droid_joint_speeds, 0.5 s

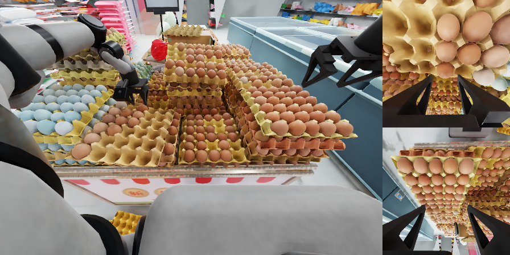R joints -74 98 -39 -119 -8 -74 -70, 361 -278 379, 30 0 -95, 0 100 0, 89. L joints -79 46 -59 -59 -39 -88 -54, 498 289 227, 0 0 -100, 3 100 0, 54. Torso joints 443. Base. Camera 64 60 526, 69 1 -73, 1 -100 -1

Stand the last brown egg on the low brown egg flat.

[0.00, 0.00, 0.00, 0.00, 0.00, 0.00, 0.00, 0.01, 0.03, 0.00, 0.04, -0.04, -0.05, 0.03, 0.00, 0.39, 0.000, 0.000, 0.000, 0.000]
